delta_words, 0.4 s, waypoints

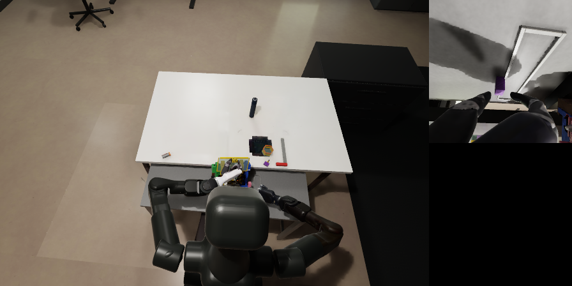R 292 1327 490, 0 77 64, -100 2 -2, 26, tips -10 86 173, -11 132 186, -17 88 124, -37 96 123, -56 103 119. L 115 1101 574, 17 -5 98, 98 16 -16, 28, tips -10 95 165, -12 149 169, 6 108 114, 22 106 114, 43 109 112. Camera 1281, 1 85 53, 100 -1 0

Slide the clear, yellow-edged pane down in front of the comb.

R right 0 open 5t500501500i500499500r500500500 L right 3 down 9 near 4 tipnear 1 ccw 1 tipright 1 close 28t500500500
